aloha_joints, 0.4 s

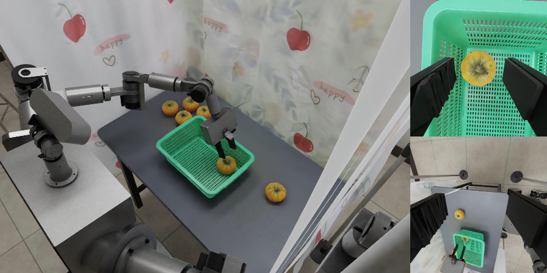R joints 120 61 -116 -108 157 67 96, 283 -519 398, 28 0 -96, -96 -4 -28, 72. L joints 1 89 -31 -49 -79 74 23, 488 -16 131, 2 -38 -93, -100 -5 -1, 54. Camera -75 -477 1065, 45 47 -76, 72 -69 0
[0.021, 1.558, -0.538, -0.857, -1.370, 1.288, 0.410, 0.75, 2.087, 1.061, -2.025, -1.884, 2.737, 1.169, 1.673, 1.00]

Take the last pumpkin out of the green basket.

[0.054, 1.567, -0.525, -0.840, -1.359, 1.256, 0.430, 0.75, 2.087, 1.061, -2.025, -1.884, 2.737, 1.169, 1.673, 1.00]
